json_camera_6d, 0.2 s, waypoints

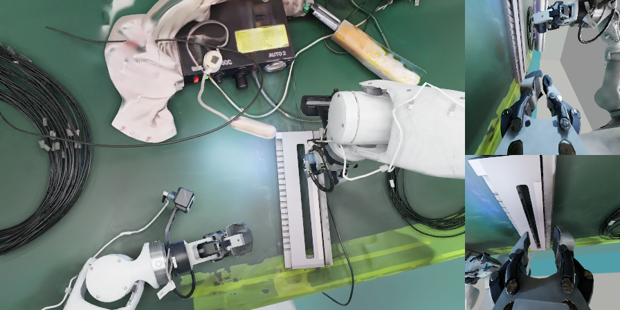R 175 34 819, -9 34 94, 99 -2 11, 44. L 26 151 758, 95 -26 15, 8 -23 -97, 0. Camera 853, 11 -15 -98
{"right": {"position": [0.175, 0.034, 0.819], "rotation": [-0.053, -0.940, 0.338, 0.994, -0.018, 0.105], "gripper": 0.044}, "left": {"position": [0.026, 0.151, 0.758], "rotation": [-0.291, -0.936, 0.200, 0.085, -0.233, -0.969], "gripper": 0.000}}

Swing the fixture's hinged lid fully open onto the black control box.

{"right": {"position": [0.153, 0.093, 0.804], "rotation": [-0.059, -0.979, 0.194, 0.992, -0.035, 0.124], "gripper": 0.043}, "left": {"position": [0.026, 0.151, 0.758], "rotation": [-0.290, -0.936, 0.200, 0.084, -0.233, -0.969], "gripper": 0.000}}
